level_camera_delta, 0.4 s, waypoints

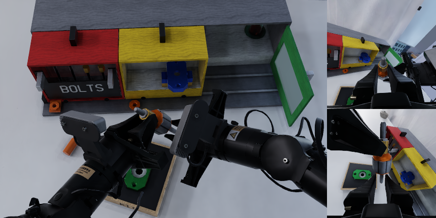R 22 564 268, -67 59 45, 34 -30 89, 19. L -27 518 264, 54 19 82, 79 -46 -41, 20. Camera 755, 0 88 48, 100 0 0

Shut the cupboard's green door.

R545480501500500499499 L500500500500500500490
